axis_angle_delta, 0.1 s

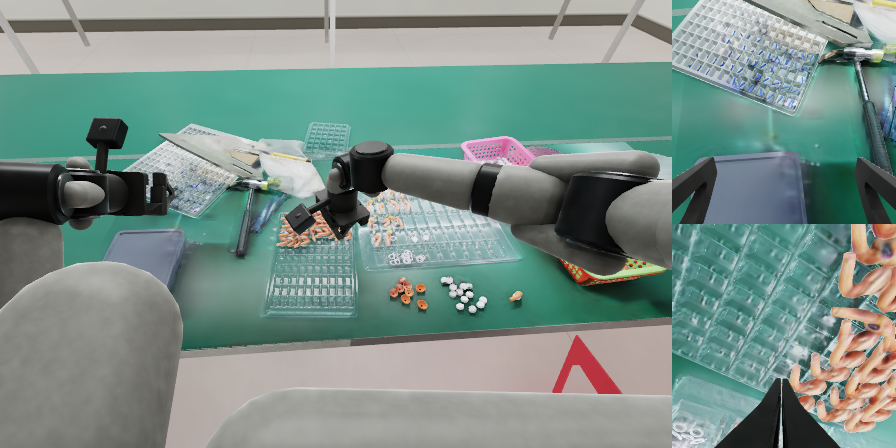R 524 49 34, -1 1 -100, 86 52 0, 1. L 500 397 162, 75 1 -66, 0 -100 -1, 89. Base. Camera 67 57 556, 68 0 -73, 2 -100 1

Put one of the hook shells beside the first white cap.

right position: -0.1 -0.1 -1.0; rotation: -0.91 0.04 -0.42 0.6; gripper: 1.6
left rotation: -0.51 0.47 -0.72 0.1; gripper: 8.9
base: 0.0 0.0 0.0
